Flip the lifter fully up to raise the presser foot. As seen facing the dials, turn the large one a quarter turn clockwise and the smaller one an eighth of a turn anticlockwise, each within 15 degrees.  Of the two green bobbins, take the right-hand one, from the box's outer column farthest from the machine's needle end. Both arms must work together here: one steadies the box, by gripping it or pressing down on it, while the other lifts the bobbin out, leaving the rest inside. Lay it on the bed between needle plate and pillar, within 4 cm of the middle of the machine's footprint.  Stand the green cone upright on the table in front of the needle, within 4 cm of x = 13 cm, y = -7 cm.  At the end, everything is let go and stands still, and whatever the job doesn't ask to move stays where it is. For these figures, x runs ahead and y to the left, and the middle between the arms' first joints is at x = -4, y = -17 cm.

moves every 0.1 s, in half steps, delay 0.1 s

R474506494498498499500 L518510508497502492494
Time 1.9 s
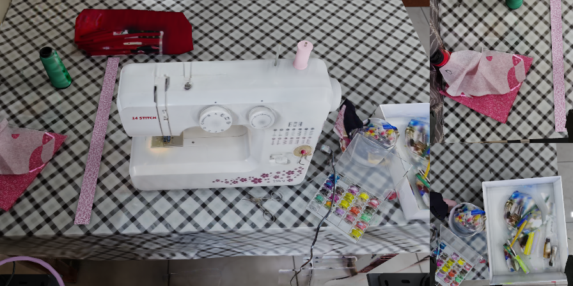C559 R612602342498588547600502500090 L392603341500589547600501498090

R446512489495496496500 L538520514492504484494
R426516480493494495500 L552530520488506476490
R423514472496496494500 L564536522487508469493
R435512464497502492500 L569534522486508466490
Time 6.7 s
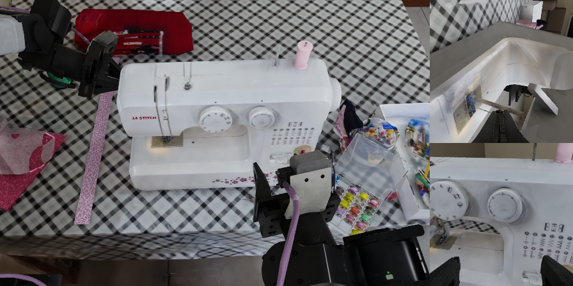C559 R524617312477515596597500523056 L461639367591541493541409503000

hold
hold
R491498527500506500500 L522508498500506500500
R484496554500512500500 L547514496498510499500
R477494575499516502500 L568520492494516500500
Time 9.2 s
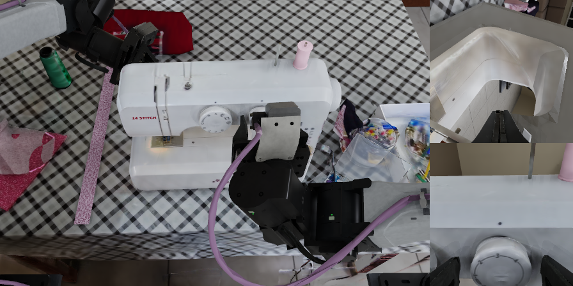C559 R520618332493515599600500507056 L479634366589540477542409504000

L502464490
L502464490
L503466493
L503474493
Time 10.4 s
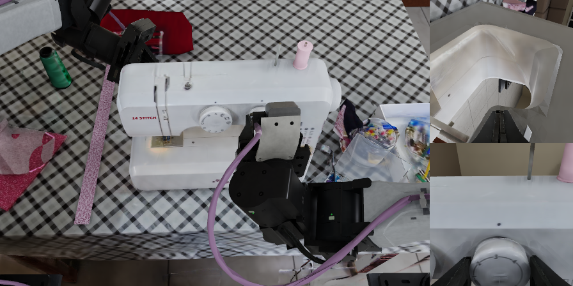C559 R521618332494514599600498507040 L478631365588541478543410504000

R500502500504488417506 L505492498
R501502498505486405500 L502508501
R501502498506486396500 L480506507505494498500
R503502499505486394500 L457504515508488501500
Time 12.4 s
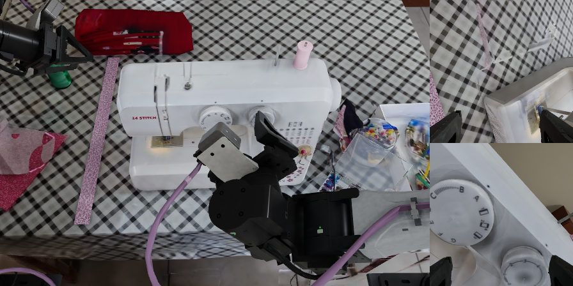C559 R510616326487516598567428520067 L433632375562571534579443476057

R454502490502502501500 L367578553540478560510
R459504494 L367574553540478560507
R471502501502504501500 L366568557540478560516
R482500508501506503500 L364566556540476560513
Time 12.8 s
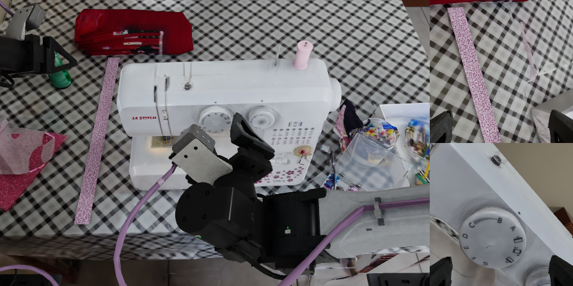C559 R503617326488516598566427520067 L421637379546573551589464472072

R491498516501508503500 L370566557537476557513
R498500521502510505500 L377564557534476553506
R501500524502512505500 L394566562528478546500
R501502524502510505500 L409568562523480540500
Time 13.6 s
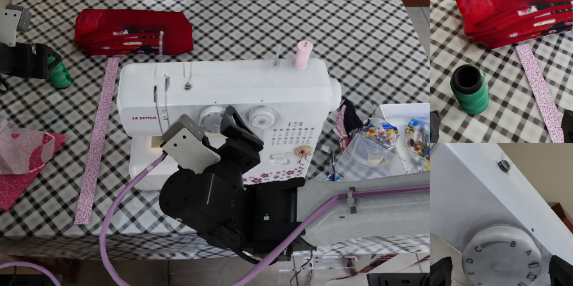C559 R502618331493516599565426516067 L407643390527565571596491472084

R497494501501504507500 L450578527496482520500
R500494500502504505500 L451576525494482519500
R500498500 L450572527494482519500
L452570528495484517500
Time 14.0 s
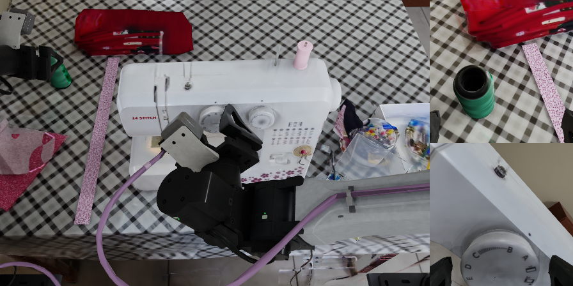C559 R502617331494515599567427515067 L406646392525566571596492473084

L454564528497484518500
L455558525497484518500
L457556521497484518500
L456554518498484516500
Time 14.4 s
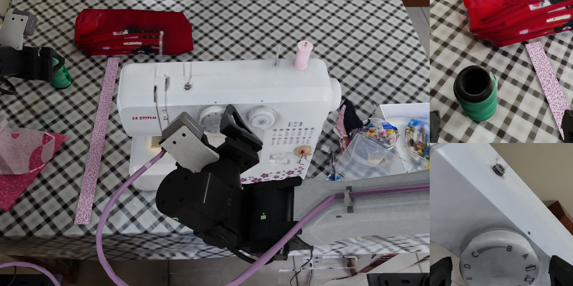C559 R502618331494514599568428514067 L406648394525566571596492474084

L456556517498486516500
L457556515495486517500
L457558515495484517500
L459554511494486515500
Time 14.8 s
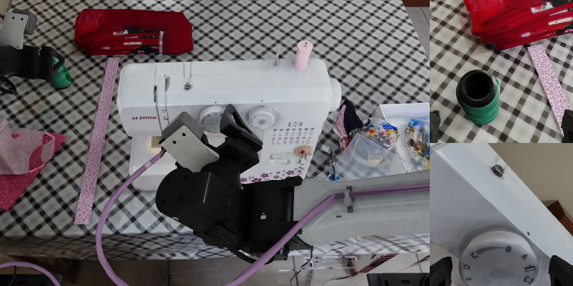C559 R502618331495514599568428514067 L405650395523566571597494475084

L465538507496488514500
L474520504498490510500
L482508501500494506500
L490506498
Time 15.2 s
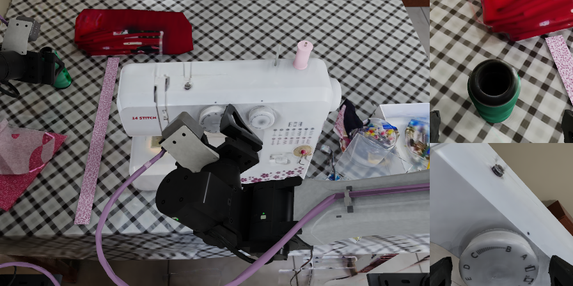C559 R502618331495514599568428514067 L402654396516568572598499479084

L493508495
L498508495
L500508496
L502508494
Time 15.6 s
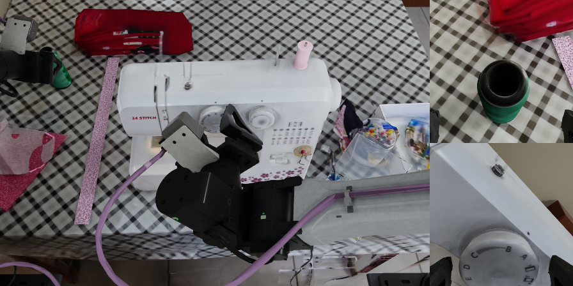C559 R502618331495514599568428514067 L401654397515568572598500479084

L502506494
L502504494
L502504494
L502504494
L504504495
L502504494
L503502497
L503502497
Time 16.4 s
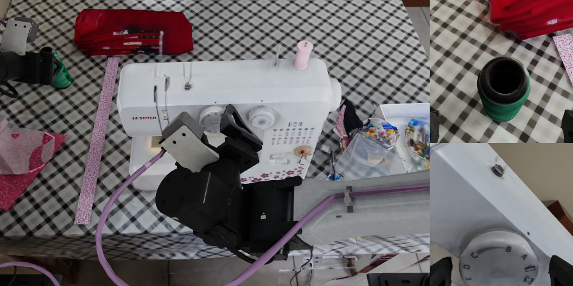C559 R502618331495514599568428514067 L401655396515568571598500479084

hold
hold
hold
R500500500500500500481 L504512512500500500492
R500500500500500500481 L505524524500500500492
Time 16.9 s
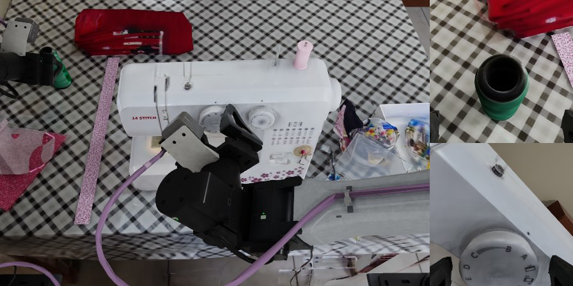C559 R502618331495514599568428514063 L401655396516569571598499479083

R500500500500500500489 L505522524502500501495
L504516532
L504496543510498502500
L503492549513498501500
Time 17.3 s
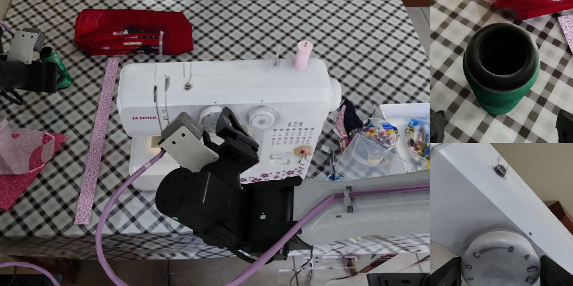C559 R502618331494515599567428515053 L401663396516572567598498479077

R502498501499500502506 L504486543513498501500
R503498499500502515500 L505486539512498503500
R503498499499504528500 L506484537512498503500
R503498499498506540500 L507488540512498503500
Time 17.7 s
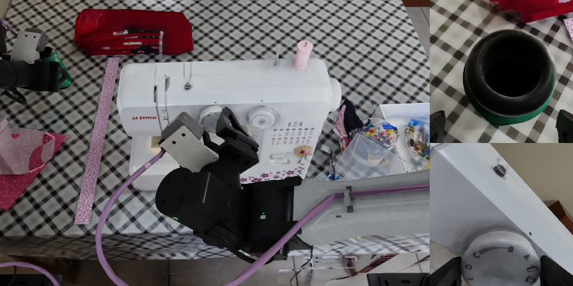C559 R502618331494515599569429515053 L401665399516572568598498479077

R502498501498506547500 L507490540510498502500
R502500501496508550500 L508492538510498502500
R502500501498506547500 L506488537510498502500
R502498501496510572500 L506484533510498502500
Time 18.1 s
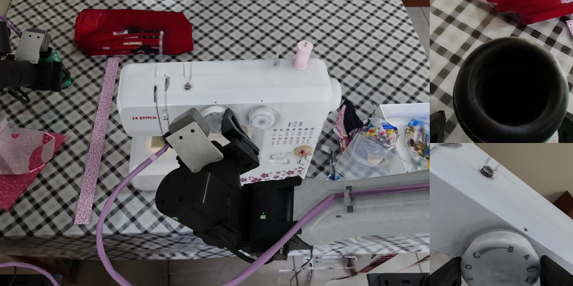C559 R502618331494515599582445513053 L402667400517572568598498478077

R503500499495512595500 L505480530510498502500
R501500498492516618500 L504478528510498502500
R501500498492518629500 L504478528510498502500
R502500501492518635500 L504478528510498502500
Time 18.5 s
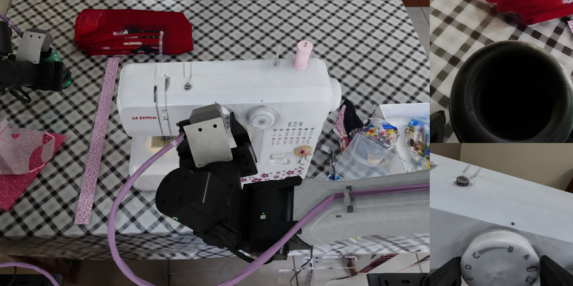C559 R502618331495515599599487507053 L402667401516571568598498478077

R500500500491518637500 L503480523510498502500
R500500500493518638500 L501488513506498500500
R498500499492518640500 L498496504
R500500500494512604500 L497500501
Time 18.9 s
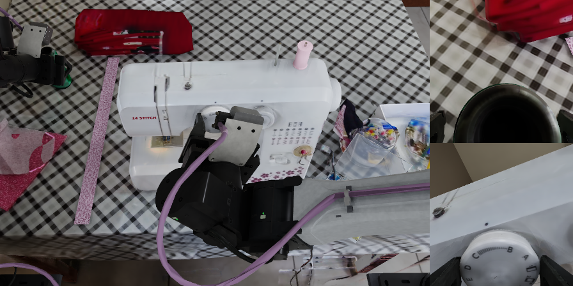C559 R502618331495515599592540499053 L403665404516568571598500479077

R498500499496508568500
R498500499497504538516
R498498499499502523516
R498500499499500513510
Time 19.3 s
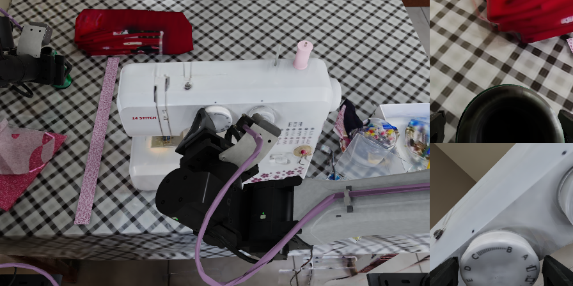C559 R502618331495515599574567494063 L402665404515568571598500479077

R498500499499500508500
hold
hold
hold
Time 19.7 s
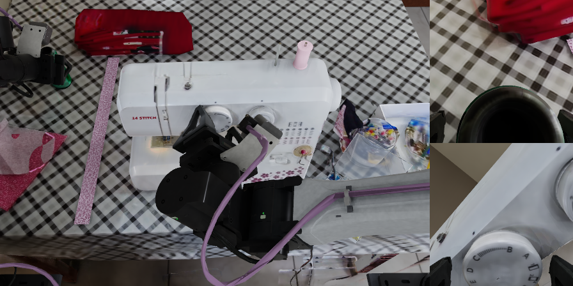C559 R502618331495514599570571493068 L402665404515568571598500479077

hold
hold
hold
hold
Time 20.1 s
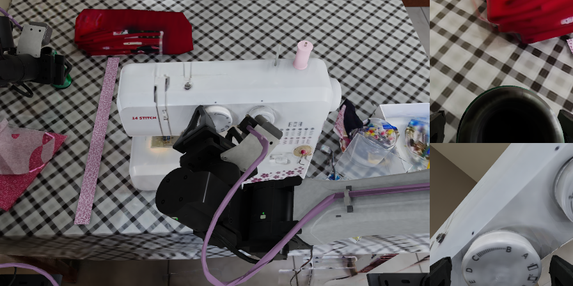C559 R502618331495514599570571493068 L402665404515568571598500479077

hold
hold
hold
R500496480500492500500 L503502499500500500474
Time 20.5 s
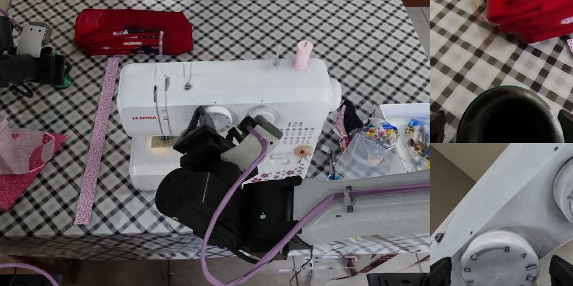C559 R502618331495515599570571493068 L402665404515568571598500479077

R502494460501488498500 L503502499500500500474
R510492450500484489500 L503502499500500500466
R519488449501482481500 L503502499500500500479
R531488463503482471500 L503502499500500500488
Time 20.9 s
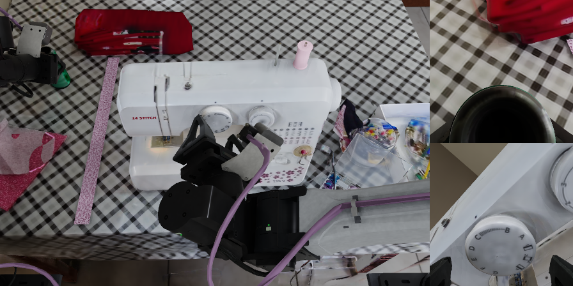C559 R502618326490515598573569497068 L402665404515568571598500479043

R538494470505484461500 L503502499500500500489
R537498474508482456500 L505480493500500500489
R535498473508482454500 L507458488
R535500473508482454500 L513436473
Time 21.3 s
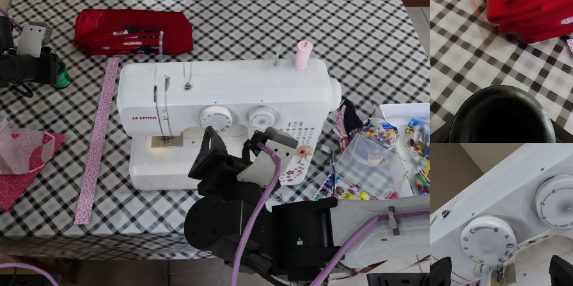C559 R507617322486515598584554504068 L402665404515568571598499479043

R534498475508482454500 L519414458
R534500475508482454500 L527408446504502502490
R536502476509482452500 L529418434504506502490
R536506476511480453500 L533452421500508500490
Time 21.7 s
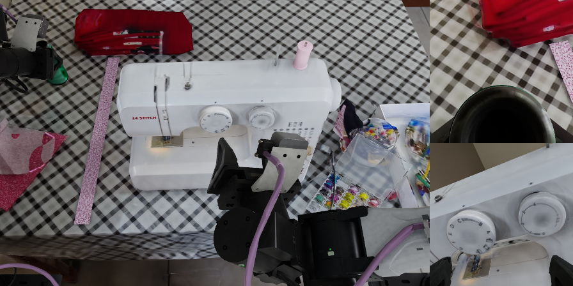C559 R513617319482515597594533513068 L405655400516568571598500478043

R535508478511480453500 L534476412497512501490
R524506484509486467500 L537488407498514499490
R509500489505490483500 L540484408502518501490
R501500492502494494500 L543478412504520500490
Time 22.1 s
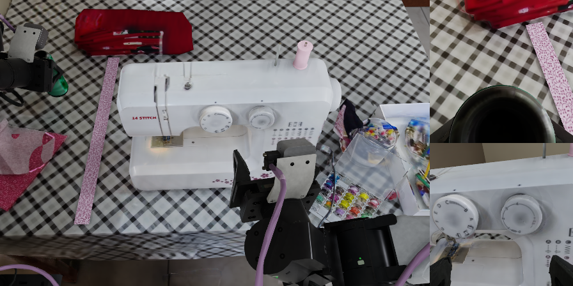C559 R518617317478515596597510521068 L410653385519571568597498475043

R500502494 L546476415506522500490
R502502494 L547478413506524500490
R502502494 L547482409506524500490
R502500494 L546486411504524500490
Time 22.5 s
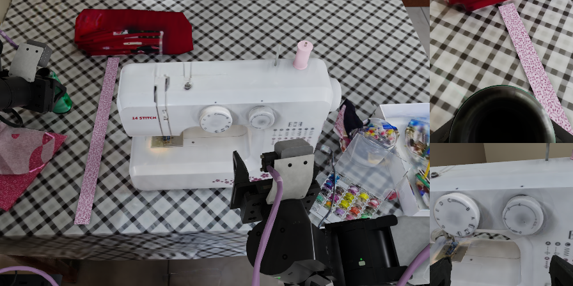C559 R518618316477515596597509522068 L415652374524570568595499468043

R502498496 L546488411504524500490
L546490411504524500490
L543494407503522499490
L543496407503522499490
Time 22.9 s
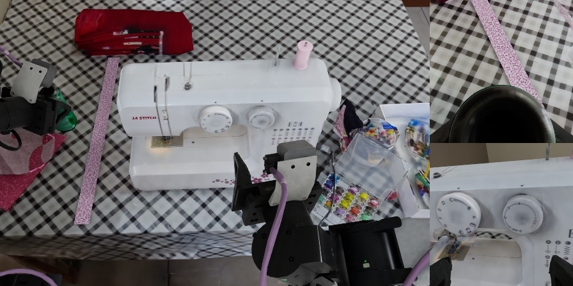C559 R518617316476514596597510523068 L421651361530569566591499459043

L543496407502522501490
L541500407502522501490
L539502406500522500490
L535506404499520502490
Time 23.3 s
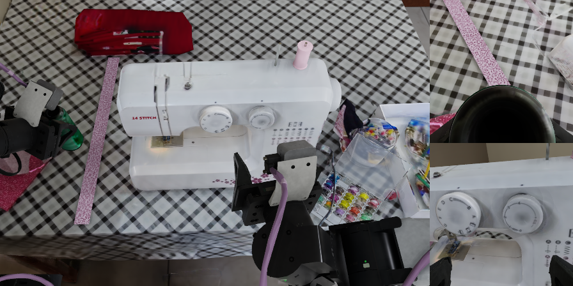C559 R518618316476515596597510523068 L427649348537567564587500451043

L535508404497520501490
L535512406497518503490
L529514408495516502490
L532520414495512502490
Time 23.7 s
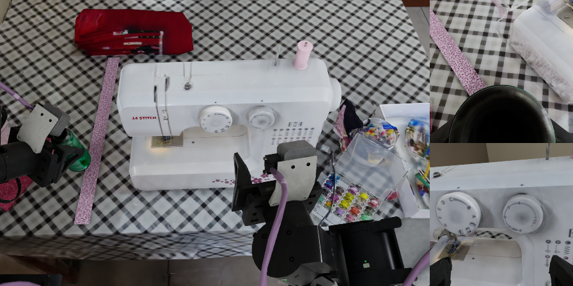C559 R518618316476515596597510523068 L435648333546566560579501439043

L529520419493510501490
L532524429492510503490
L532522440494506504490
L538522451497506503490
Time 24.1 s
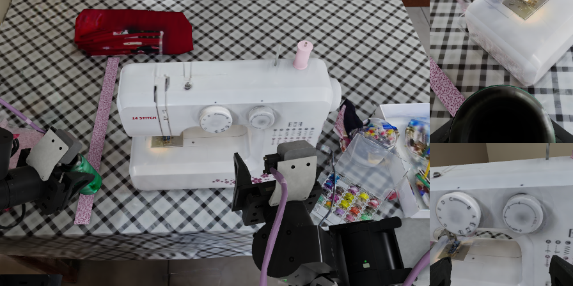C559 R518618316476515596597510523068 L443648321552566554572500430043

L539524458497504503490
L544520473499502502490
L553516487503502499490
L564512503506502496490
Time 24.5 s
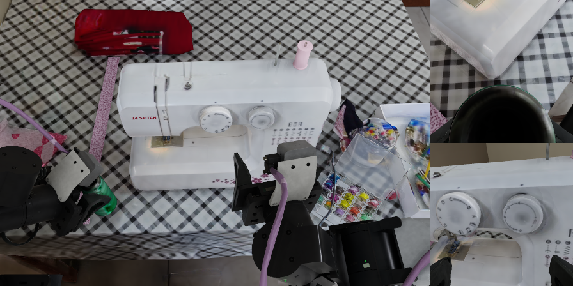C559 R518618316476515596597510523068 L451652314554570547566500425043

L574504514508504492490
L585496520509504489490
L595482527512506486490
L599472528514508482490
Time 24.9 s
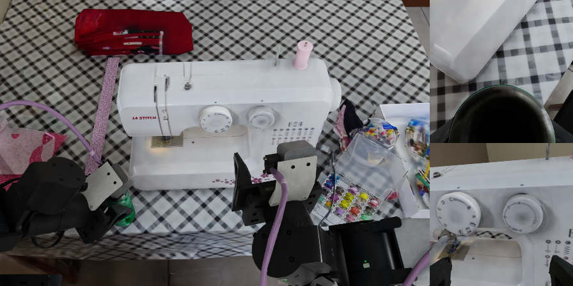C559 R518618316476515596597510523068 L461661312551576540561501421043

L594464530516506478490
L574468524513504479490
L551482519511502483490
L535492515510502487490
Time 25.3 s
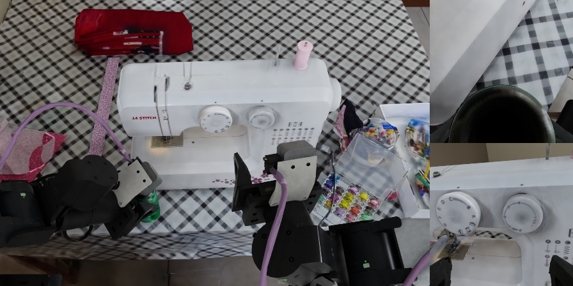C559 R518618316476515596597510523068 L472662314556573540558500418043

L527496513509500489490
L522498509509500489490
L517498507508500490490
L511500505508500490490
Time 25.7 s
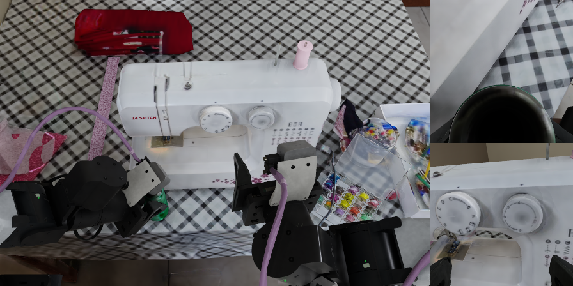C559 R518618316476515596597510523068 L475663316557571540558500418043

L504506502505500493490
L500512500504500495490
L500510500504500495490
L498506499
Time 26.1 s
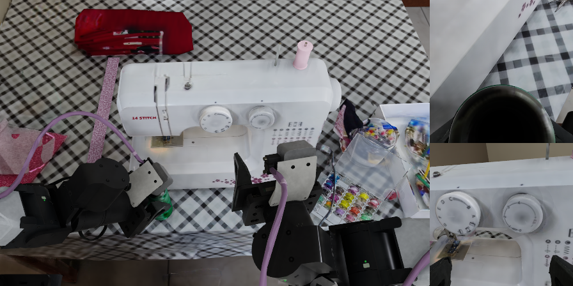C559 R518618316476515596597510523068 L476665316559569541557500418043

L494506498
L493506497
L491506496
L491506496
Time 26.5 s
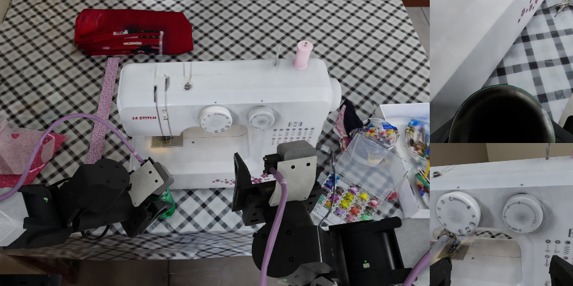C559 R518618316476515596597510523068 L477665317560568542557500418043

L491506496
L491506496
L491506496
L491506496
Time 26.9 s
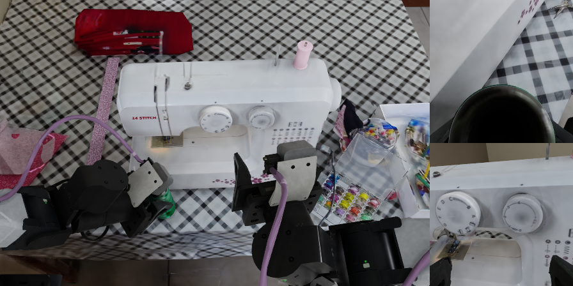C559 R518618316476515596597510523068 L477665317561567542557499418043

L491506496
L491506496
L493506497
L494506498
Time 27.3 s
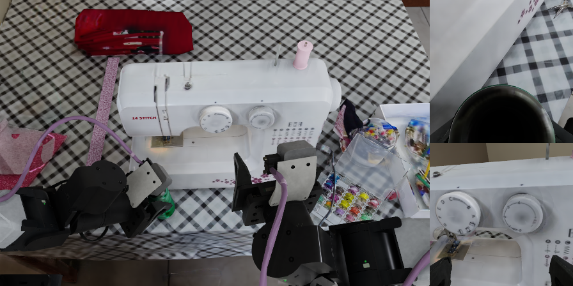C559 R518618316476515596597510523068 L476665316561567542557499418043

L494506498
L494506498
L494506498
L496506498
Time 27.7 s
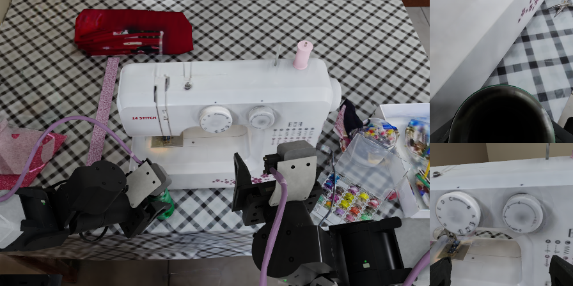C559 R518618316476515596597510523068 L476665316561567542557499418043

L496506498
L496504498
L496504498
L496504498
L498504499
L498504499
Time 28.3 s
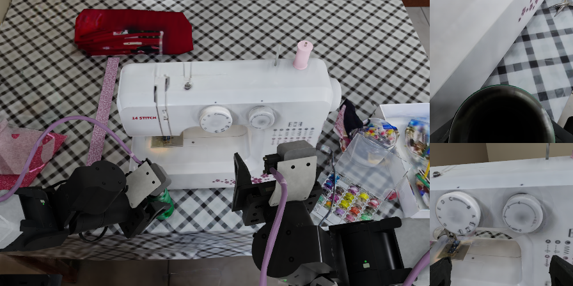C559 R518618316476515596597510523068 L476665316561567542558500418043

L498504499
hold
R514506502492490488500 L500502500499500502522
R529512503486480477500 L500502500499500502522
R545520501479474467500 L502500501500500500515
R552530500475470461500 L517482507506500492500
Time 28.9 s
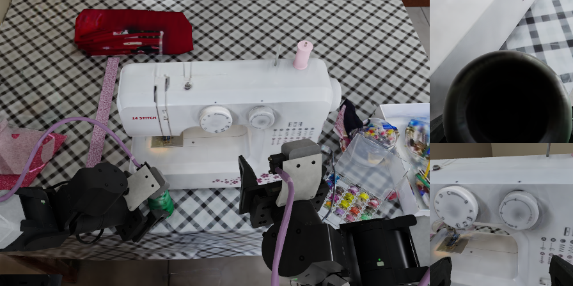C559 R521617315471519594596507528068 L473668315556572541558501419063

R557548493471468455500 L517450505507502488500
R562562487468466452500 L514424504505500487500
R566570477465468453500 L512400503505500487500
R570572473465470455500 L511388505505500489500
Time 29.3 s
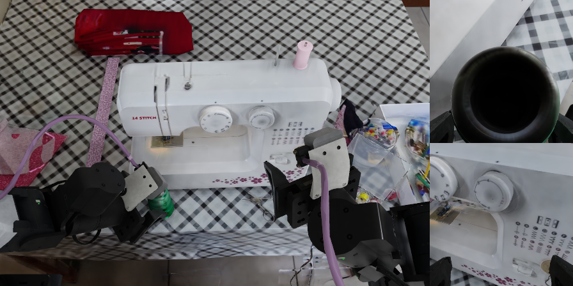C559 R531620315463536586591497541068 L473664315557571541558501418063

R571574469463472459500 L508396501502500494500
R573576470463474459500 L500410496
R571574471462476460500 L508428490497504501494
R571574471462476462500 L519438491498508499494
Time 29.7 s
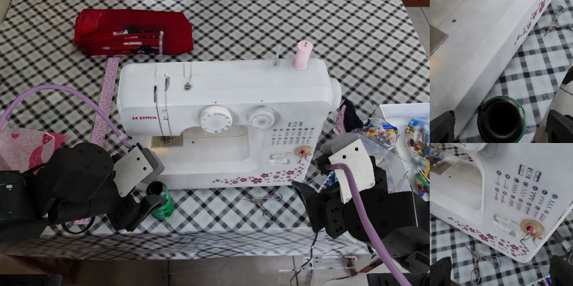C559 R542628312461555574585491552068 L475648315560568543557501418062

R570574473459476463489 L544456488500516496483
R569572475459476463489 L563468485501522492486
R565572475456476465487 L583478483505528489486
R563572474456476465493 L596478482504530484493
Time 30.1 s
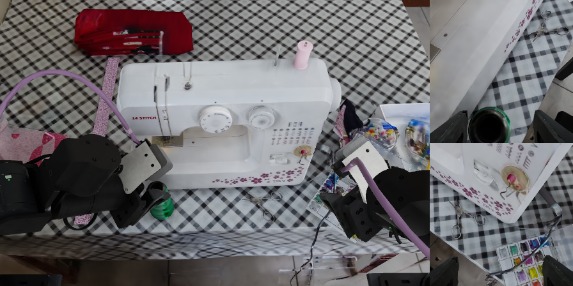C559 R554637310466573560580488559057 L479645313560570538553501415044

R559572477454474466484 L608468486507530477489
R559570479453474467487 L615460489509530473492
R555568482450474469487 L616458492510528472483
R553568483450472469493 L618460493509528473486
